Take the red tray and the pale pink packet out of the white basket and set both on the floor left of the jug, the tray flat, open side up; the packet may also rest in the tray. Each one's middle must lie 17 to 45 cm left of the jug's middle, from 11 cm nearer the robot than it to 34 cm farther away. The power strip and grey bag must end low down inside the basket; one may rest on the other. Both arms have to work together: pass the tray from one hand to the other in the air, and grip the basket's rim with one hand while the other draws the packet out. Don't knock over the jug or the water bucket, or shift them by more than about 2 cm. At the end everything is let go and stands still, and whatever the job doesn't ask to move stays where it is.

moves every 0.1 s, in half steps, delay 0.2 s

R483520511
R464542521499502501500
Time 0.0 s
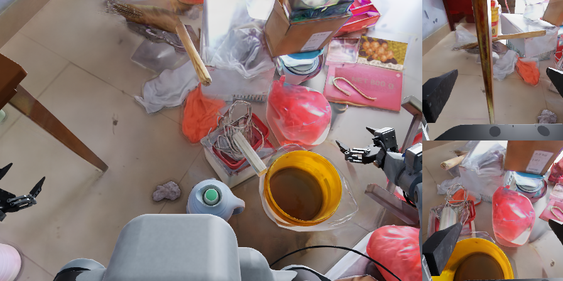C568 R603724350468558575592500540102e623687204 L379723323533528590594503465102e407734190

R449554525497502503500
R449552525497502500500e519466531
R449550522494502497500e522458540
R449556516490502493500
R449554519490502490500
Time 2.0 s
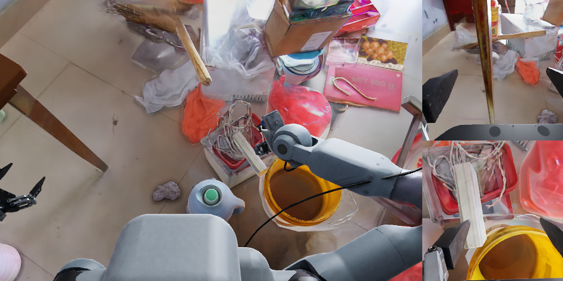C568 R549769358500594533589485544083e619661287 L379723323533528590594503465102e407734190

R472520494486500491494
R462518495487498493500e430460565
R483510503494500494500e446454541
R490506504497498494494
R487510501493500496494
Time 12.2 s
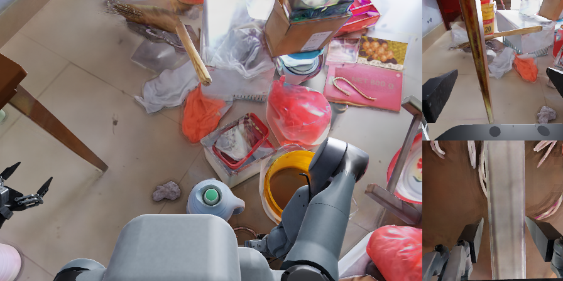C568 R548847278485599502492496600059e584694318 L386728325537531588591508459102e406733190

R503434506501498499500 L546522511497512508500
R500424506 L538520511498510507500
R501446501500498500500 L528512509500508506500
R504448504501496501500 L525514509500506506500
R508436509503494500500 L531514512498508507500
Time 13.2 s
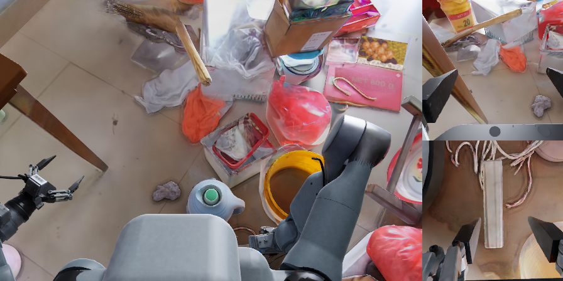C568 R549819282484599505486493599060e586668320 L402737330546539580582516445102e401730190

R507448510503494500500 L527510510500508506500
R507450516504494499500 L528512512500508506500
R510440521504492499500 L534516515500508506500
R508432528504492501500e501406469 L541516516500510506500
R512436536504490501500e499408462 L541518519500512508500
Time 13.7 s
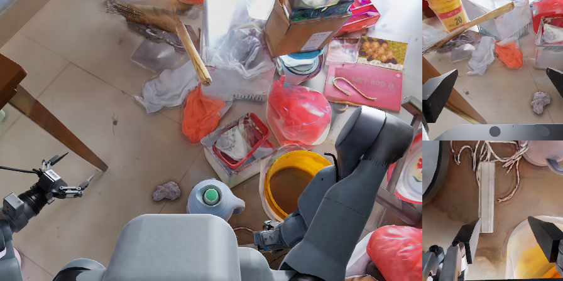C568 R550806285484598506481491598060e587652317 L409741333549542577578519440102e397729192

R515440547507490502500 L542518521500512508500
R513448548508490500500 L539516518498510507500
R515456553507490499500 L542518518498510507500
R516460560506488500500 L546522522498512510500
R515472553506492500500 L536518518498510507500
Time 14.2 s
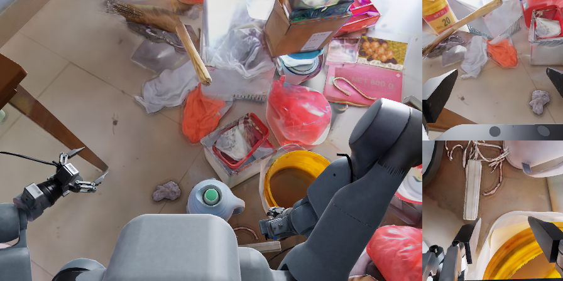C568 R552791295482598509473486595060e584631309 L419745338552546572571524433102e392729197

R517478555507492499500e502468473 L539518521498510507490
R516476560507488502500e503470475 L546526528497512508490
R517476578510488502500 L555528531497514508486
R520480578510488499500 L550530532497512508491
R516484579508488500500 L550530532497512511488
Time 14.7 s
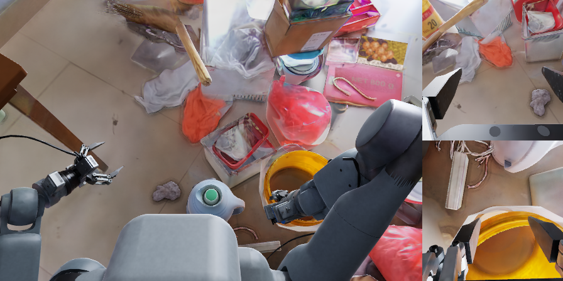C568 R555784310479597512463481591060e582620302 L431751345556552565560528425090e383728208

R510484579508486500500 L549530533497514511492
R507486582510484499500e509498492 L550528535497514508489
R504488582510484502500e514504495 L547530538496512510492
R500490583511486503494 L547528538497512511488
R501494582511484500494 L549526539498512510492
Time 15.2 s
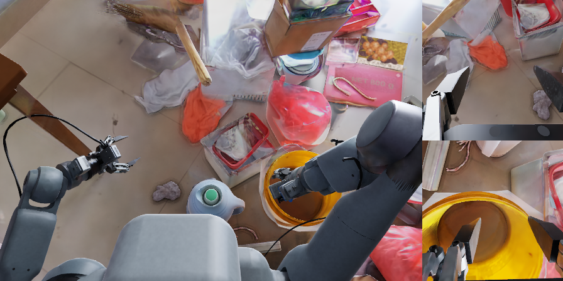C568 R557780328476596516452475584060e581618301 L444759353558558557548531418074e376729225

R496498576508484500491 L547528540497512508489
R493500579510484502494 L546526542497512508492
R490502579510482502491e511524514 L543526542498512510488
R487502579510482502494e511526514 L546526542497512508492
R491500551507490502500 L528516526497506506495
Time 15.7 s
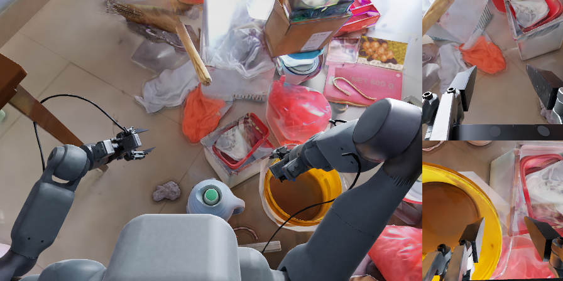C568 R556779346473594520440468573049e581621304 L456765363559564549536534413058e375731244

R494502542506492500494 L522514523497506506492
R491504542506490500495 L524518524498506507493
R491502551507488502500 L528516529499506504495
R494500531504494501500 L517510514
R497500525504496499494 L511508514499504504493
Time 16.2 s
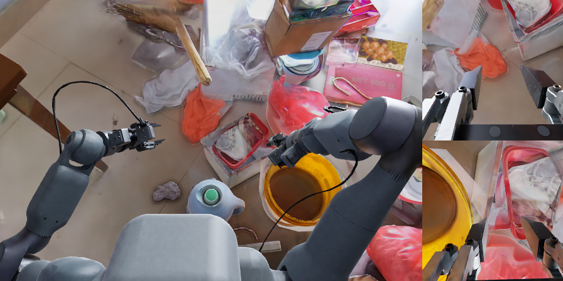C568 R553780357470593521435464566042e581625307 L463769369558568545529534411047e378733256

R494502525504494499494 L512510513499504504494
R495502527504494501500e507512504 L514508514
R497500523e510512502 L510510510499502501500
R497500517503498500500 L508508509
R497500514503496500500 L507506507500502503500
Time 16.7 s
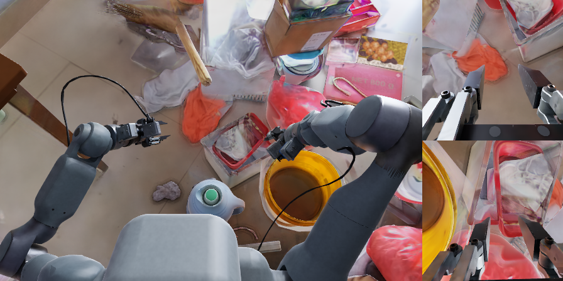C568 R552780363469592523432461562036e581628309 L466771373558569543526534410041e381734262

R497502514 L507504507
R498500516503496500500 L507504507499502501500
R497500514 L507506507
R498500510 L504504504499502501500
R497500506 L503502500
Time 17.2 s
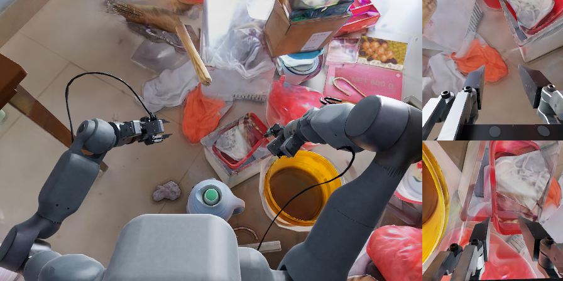C568 R552780366468592523430460559036e581629309 L468772375558571541524534409041e382735266

hold
hold
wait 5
R493526504
R486552508
R483564508503498500500
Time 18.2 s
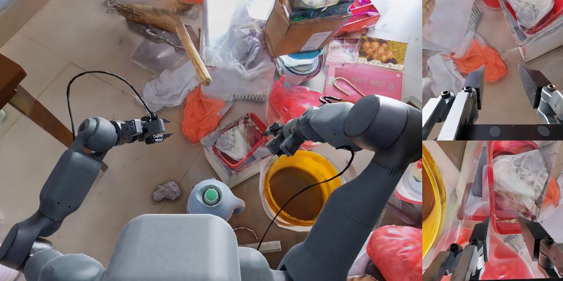C568 R551781367468592524430460559036e581631311 L468772375558571540523534409041e383735267

R484562512
R486564511
R486564511e504560524
R491562508e507558519
R496558507
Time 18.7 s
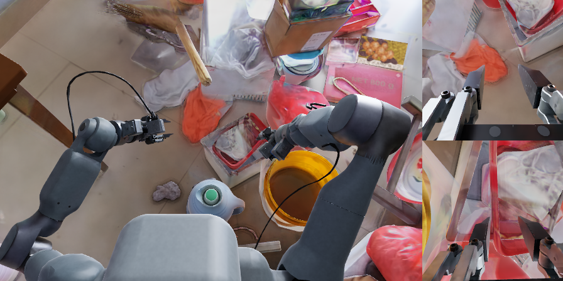C568 R546798370467591524429459558036e578644318 L468772375558571540523534409041e383735267

R496548507501502499495
R496540507503500500495
R496520504501500501466
R503506503500500500468
R501498504500500500480
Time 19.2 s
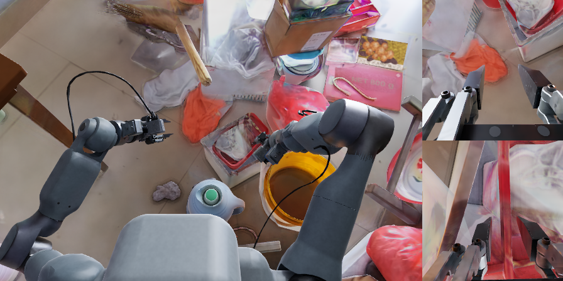C568 R545809370467591525430459558027e578654322 L468772375558571540523534409041e383735267

hold
hold
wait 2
R501478501
R500458500
R499432501
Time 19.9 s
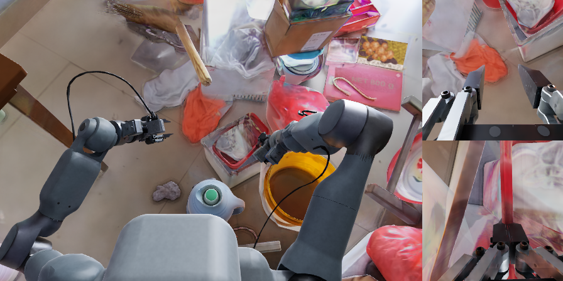C568 R545808371468591525429459558002e579652321 L468772375558571540523534409041e383735267

R500418497
R492414500500502500499e520432464
R484420501499506501499e519440465
R459438509499512504499
R445454517497516503499
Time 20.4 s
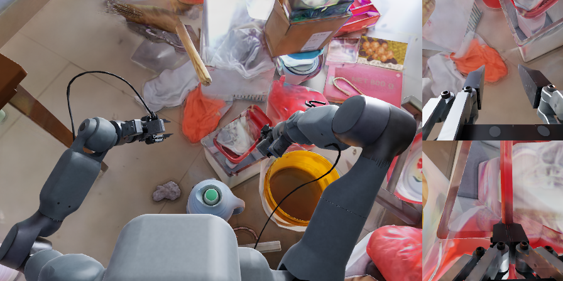C568 R545790371469592525431460560002e580640316 L468772375558571540523534409041e383735267

R432478516496520501499
R430490520499522501499
R429500519497520503499
R429506516494520503499e484522518
R430506520496522501499e487528518
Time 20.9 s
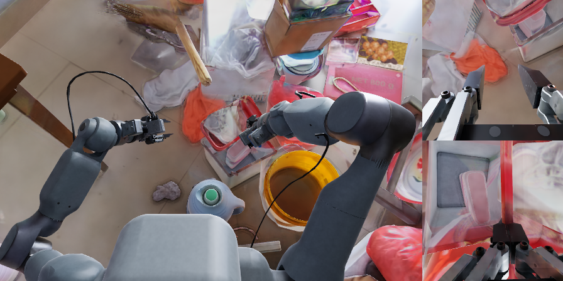C568 R530784376472592528444461573002e575636316 L468772375558571540523534409041e383735267

R427504523496524501499
R429504521496522501499
R429502524497522503499
R459502515499512501499e503528511
R462502512499510501499e508530509
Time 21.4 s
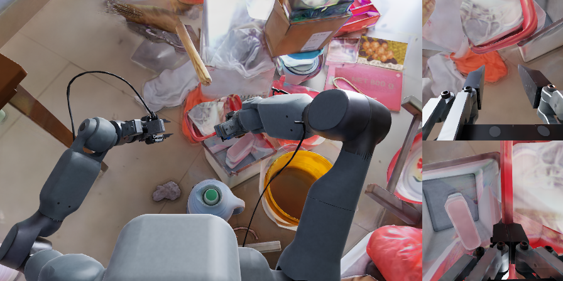C568 R514786381477593529462464585002e569642321 L468772375558571540523534409041e383735267

R463504513499516501499
R453500515499514501499
R470498509499506501499
R481500510500506500499e510524504
R481502510500508500499e514528506
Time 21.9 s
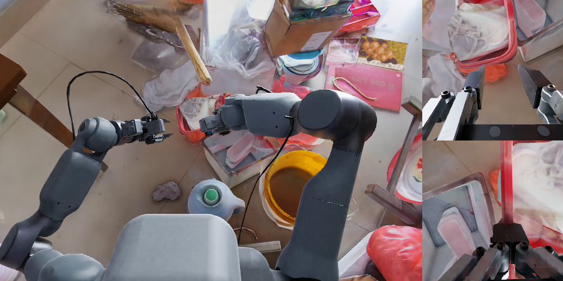C568 R505786383480593529470466589002e567647323 L468772375558571540523534409041e383735267

R474502505499508504499
R480500505499506501499
R484500507500506500499
R481498507e501516504
R484500507500504500499e504518504
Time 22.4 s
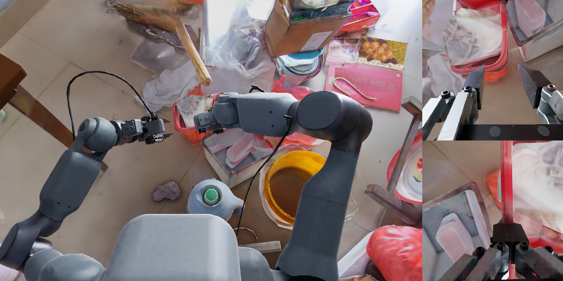C568 R502787385481594529476467591002e567651325 L468772375558571540523534409041e383735267

R486500505499506501499
R490500504
R494498503
hold
hold
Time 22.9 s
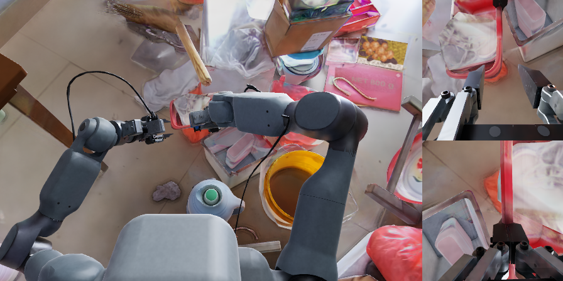C568 R498787386482594530479467592002e567654325 L468772375558571540523534409041e384736267

hold
L518518510
L536536520500498500500
L546546522499496499500
L542544523
L536544523
L532544525
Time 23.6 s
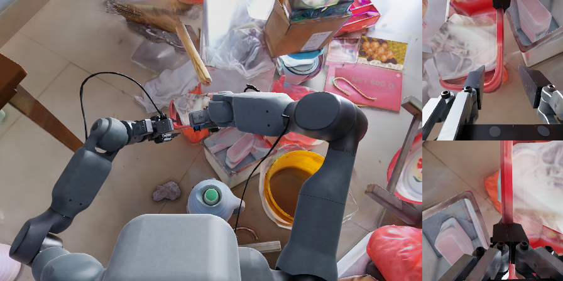C568 R498787386482594530479467592002e567654325 L477780379557571541524533409041e390739270

L526538522
L522530517
L510516510500500500460
Re507506499 L501504504500500500460
Re507506499 L497500503500498500471
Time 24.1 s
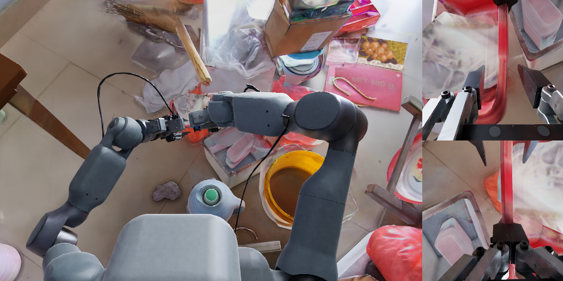C568 R498787386482594530479467592002e567654325 L483788383557571541525533409035e396742274

L499498501500500500491
hold
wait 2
R503500497500500500534
R503498497500500500534
R503490494500500500527 Le507506496
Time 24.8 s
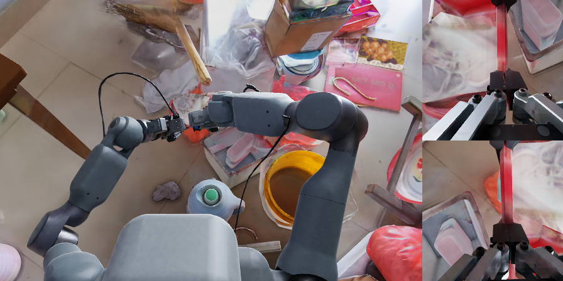C568 R498786386481594530479467592005e568654325 L483788383557571541524533409003e397743274

R503482494500500500509 Le509508494
R512458489
R519438482
R513452488
R520472495
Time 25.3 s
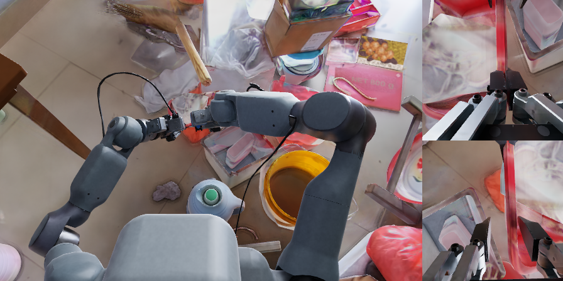C568 R501781384482594530479467592035e571651324 L482788384557571541525533409002e397743274

R537480495
R551486501499494496500 L475512491501494501498
R554496498497490491500 L451526481503486503498
R545508495495488489507 L438538473503484506498
R541514496493488487507 L441536473501484507498
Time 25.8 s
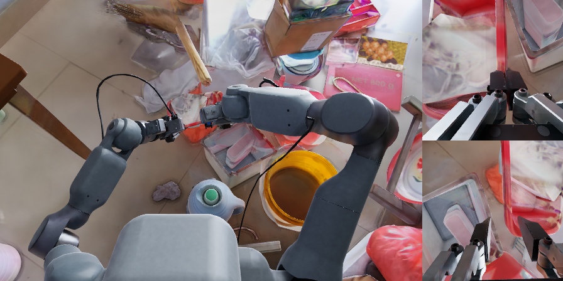C568 R509775383482594529476468592035e576644319 L480789382556571543527534410002e397744271

R535518496493486487510 L442536478501486507498
R535518496495486489506 L442538478503486506498e497510442
R534520495493486487508 L442544478503484506498e501512441
R531522492495486486506 L450546476501484504498
R527522493495486486508 L451546478501486504498
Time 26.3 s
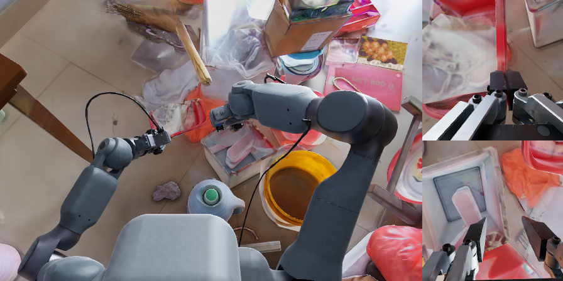C568 R520779381491597520461478589047e574643320 L463800376544573552538538415002e392745256

R530522491493486487505 L448548481501486504498
R527520493493486490507e498518507 L449552482503488506498
R527520493493488490505e504520507 L449556482501486507498
R519518493494490491506 L452560482500486506498e519512459
R514516495496490490500 L456560481501486504498e523514461
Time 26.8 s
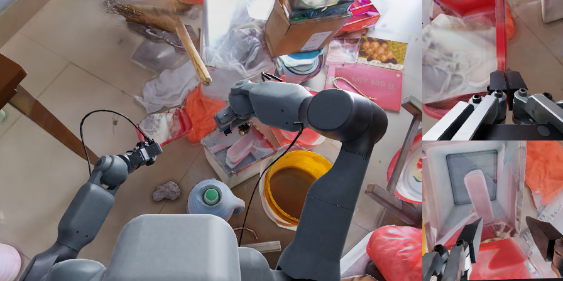C568 R527784379499599514448487585057e570644322 L451812372535573559546542421002e393747244

R517516495494490491505 L458562482501486504498
R519516493496490493500e504518504 L458566482500488506498
R518512496496492493500e508518503 L461564485501488504498
R510512493494494494500 L461566485501488504498
R507508499497494494500 L463568485499488504498
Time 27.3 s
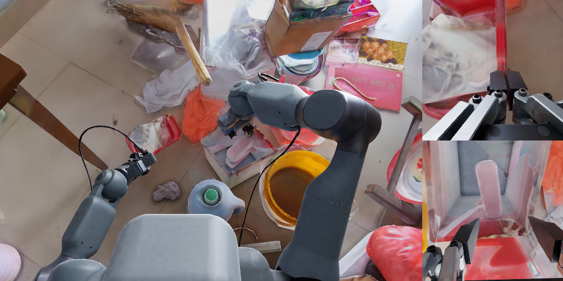C568 R531788378505599511441494581063e569647323 L443825368526573563552544427002e397749237

R507508499499494496500 L466562488499490504498
R507506496e511514500 L476542492500494503498
R507506496499496499505e516516499 L482536493500496503498
R501504496499498499505 L486532497
R499504496 L487532496500496503498
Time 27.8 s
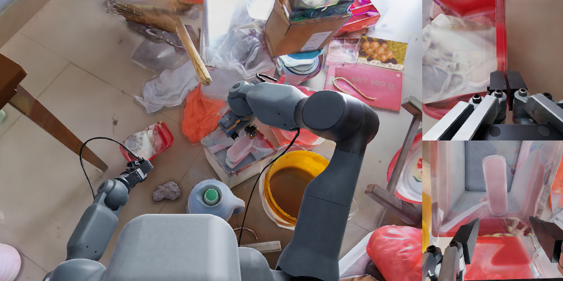C568 R534789378509599510437498578064e570649323 L436838366519573565556546431002e401751235

R499504499 L489526497e516508499
L496516499
Re511512500 L496514499
R500500500499498499500e513514499 L497514500
R500502497 L499512501
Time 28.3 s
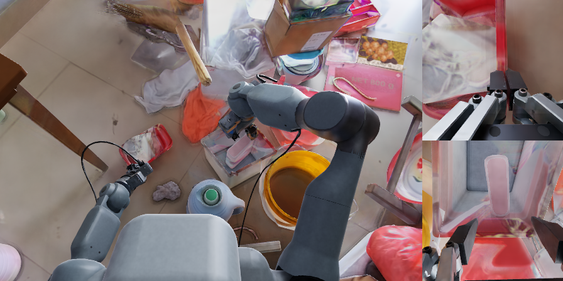C568 R534790377509599509437499578067e571651323 L434844365517573566557547433002e403752235

L499510501
L499512501
L499512501
L499510501
L499504501
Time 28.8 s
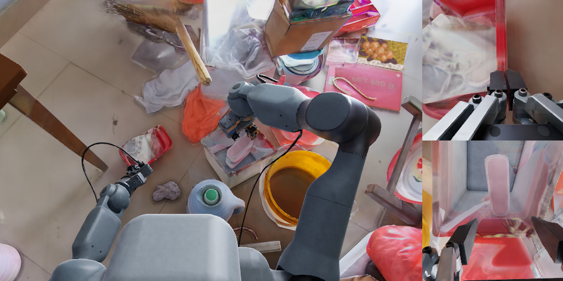C568 R534790377510599509436499577067e572652323 L434848365517574566557547433002e404752235

Re510510499
Re508508500
hold
hold
hold
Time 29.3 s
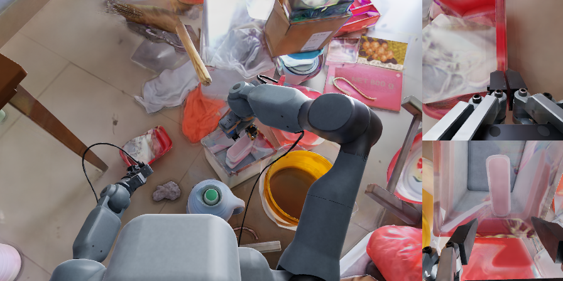C568 R534790377509599509436499577067e573653323 L433848365517574566557547433002e405753236

hold
L499500499500500500538
L499498499500500500538
L497492491500500500530
L496488484500500500511
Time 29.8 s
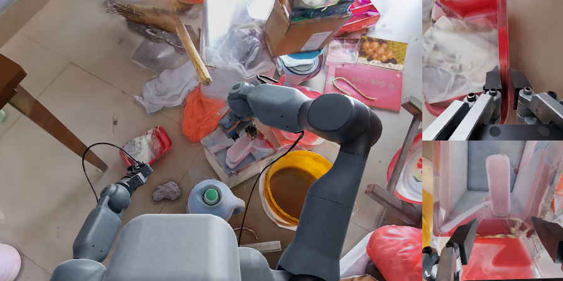C568 R534790377510599509436499577067e573653323 L433848365517573566557547433019e404752235

L498466472499500499500
L501444463496500496500
L524430482496502493500
L544428502496504490500
L569426522495506486500
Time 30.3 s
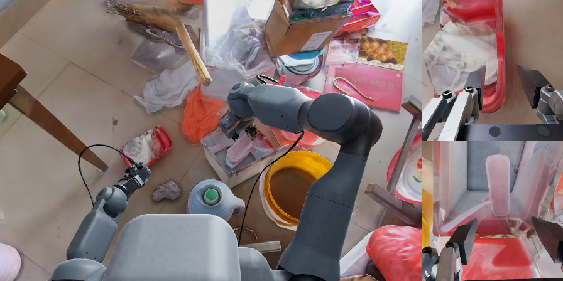C568 R534790377510599509436499577067e573653323 L434840360519574565557545432039e401750231

L574428534492508486500
L583428540492510483500
L584430538492508483500
L586436534489508483500e529518556
L590434533490510481500e534518559
